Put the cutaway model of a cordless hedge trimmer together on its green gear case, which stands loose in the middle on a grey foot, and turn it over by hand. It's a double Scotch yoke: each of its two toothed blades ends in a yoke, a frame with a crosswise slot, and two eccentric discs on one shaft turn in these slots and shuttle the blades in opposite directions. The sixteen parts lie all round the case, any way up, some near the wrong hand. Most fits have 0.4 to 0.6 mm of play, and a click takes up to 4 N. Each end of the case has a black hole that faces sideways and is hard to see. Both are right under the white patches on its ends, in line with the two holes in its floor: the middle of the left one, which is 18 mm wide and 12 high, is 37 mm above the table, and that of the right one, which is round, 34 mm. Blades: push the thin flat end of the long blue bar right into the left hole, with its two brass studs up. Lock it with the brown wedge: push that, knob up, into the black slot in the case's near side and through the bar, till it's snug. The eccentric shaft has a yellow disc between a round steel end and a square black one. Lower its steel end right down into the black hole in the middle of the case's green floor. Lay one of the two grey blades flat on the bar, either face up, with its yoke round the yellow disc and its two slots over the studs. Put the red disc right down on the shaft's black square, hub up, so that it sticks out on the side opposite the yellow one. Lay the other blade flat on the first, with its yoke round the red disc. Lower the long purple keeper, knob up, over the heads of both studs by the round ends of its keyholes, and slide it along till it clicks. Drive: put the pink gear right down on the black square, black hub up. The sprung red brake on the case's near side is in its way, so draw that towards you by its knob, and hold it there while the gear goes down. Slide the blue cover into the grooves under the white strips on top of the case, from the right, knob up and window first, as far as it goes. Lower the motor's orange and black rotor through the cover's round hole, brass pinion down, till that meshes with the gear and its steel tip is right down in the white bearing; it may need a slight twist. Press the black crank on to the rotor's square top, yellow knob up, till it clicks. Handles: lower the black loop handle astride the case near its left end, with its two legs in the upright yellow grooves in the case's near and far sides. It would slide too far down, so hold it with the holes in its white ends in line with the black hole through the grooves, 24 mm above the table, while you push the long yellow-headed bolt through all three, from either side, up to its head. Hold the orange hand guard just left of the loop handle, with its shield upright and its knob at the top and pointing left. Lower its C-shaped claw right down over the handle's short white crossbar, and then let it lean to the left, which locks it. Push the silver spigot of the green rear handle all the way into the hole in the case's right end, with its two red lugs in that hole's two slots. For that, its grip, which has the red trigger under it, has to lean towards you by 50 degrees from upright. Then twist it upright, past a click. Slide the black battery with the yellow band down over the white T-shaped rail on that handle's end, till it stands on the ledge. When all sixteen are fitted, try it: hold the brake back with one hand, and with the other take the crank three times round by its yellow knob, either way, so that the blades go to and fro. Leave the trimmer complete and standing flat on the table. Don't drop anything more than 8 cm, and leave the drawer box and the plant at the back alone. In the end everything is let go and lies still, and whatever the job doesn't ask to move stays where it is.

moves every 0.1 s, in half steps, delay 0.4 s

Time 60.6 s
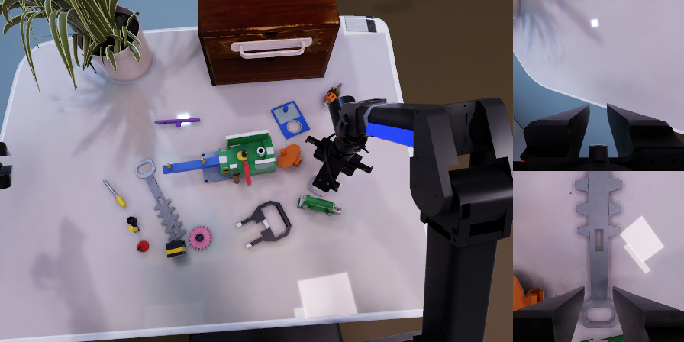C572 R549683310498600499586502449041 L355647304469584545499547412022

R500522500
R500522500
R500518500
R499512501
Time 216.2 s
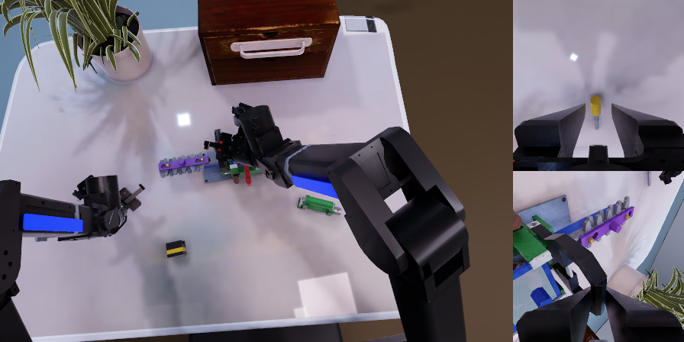C572 R470653317432561540430430488014 L403686285468589533429500430034

L503504500
L503504500
L503506500
L503506500
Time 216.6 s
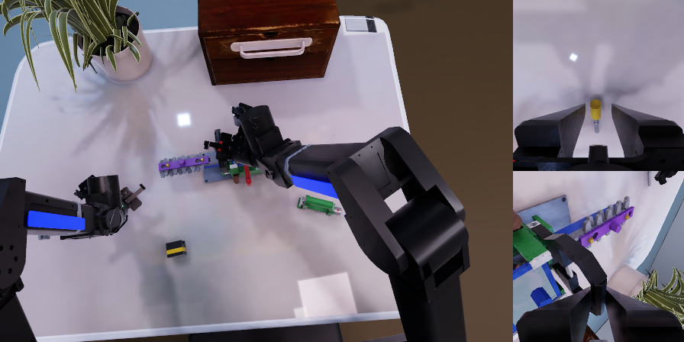C572 R470653317432561540430430488014 L403687286468589533429500430034

L503504500
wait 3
L501502499500500500472
L501500499500500500472
L500480500500500500485
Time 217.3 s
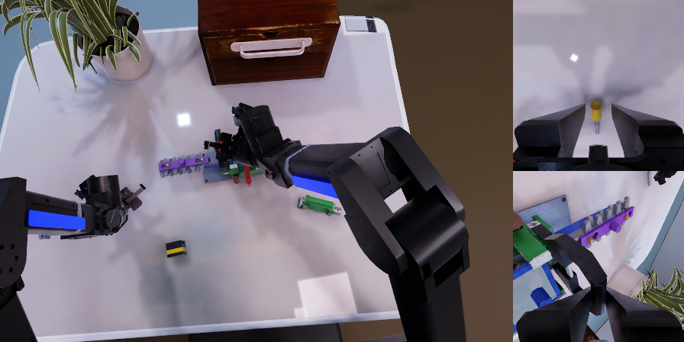C572 R470653317432561540430430488014 L403688286469589533429501430034

L500458500500500500493
L523430492503504497493
L544416483506506495494
L597444483516516479490
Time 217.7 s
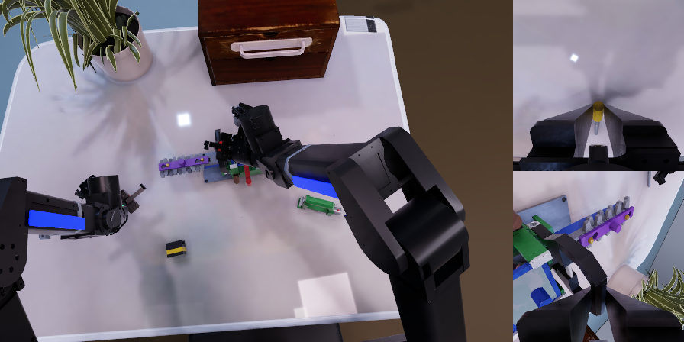C572 R470653317432561540430430488014 L403687286469589533429501430014

L636474493526524467490
L656488491532532456490
L659480493535534453490
L653466485535534453490
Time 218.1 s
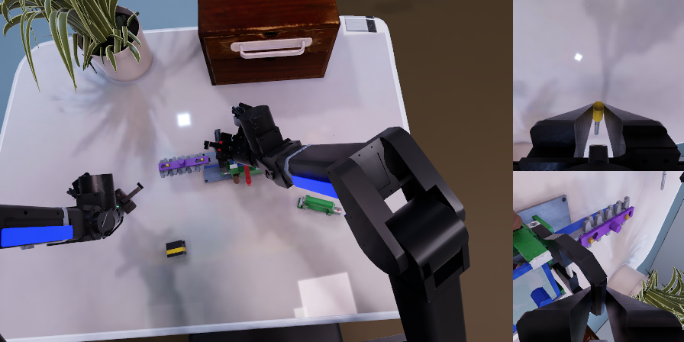C572 R470653317432561540430430488014 L409675284472589537426505433014

L652456472533536453490
L644448458528538451490
L642440452527540453490
L632482483521534461490
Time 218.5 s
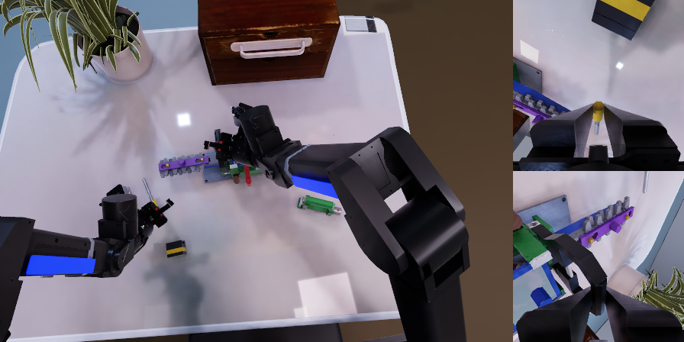C572 R470653317432561540430430488014 L440673279509583555419539455014

L624526518515526469490
L592560542510512482490
L566572547506504492490
L534562542
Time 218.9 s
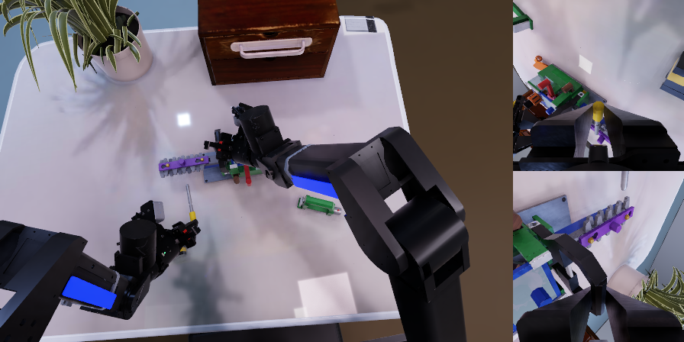C572 R470653317432561540430430488014 L466668271544567559426565481014

L516546537
L502524520
L498510507
hold
